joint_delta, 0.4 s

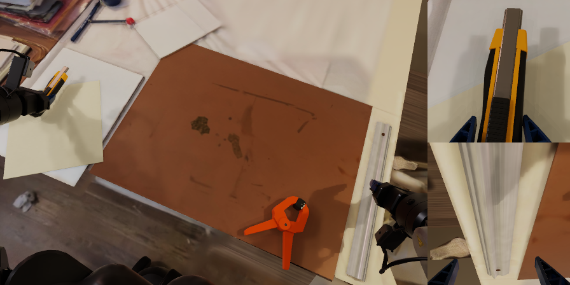R joints -104 -82 94 -94 89 -50 -58, 554 -270 75, 55 11 -83, -16 99 2, 63. L joints -83 135 -110 -100 -69 -20 -84, 289 667 48, 62 31 -72, 34 -93 -11, 36. Camera 165 18 744, 35 20 -92, 54 -84 2

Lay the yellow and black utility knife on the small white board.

R500500500500500500500501 L509490490502504516502464
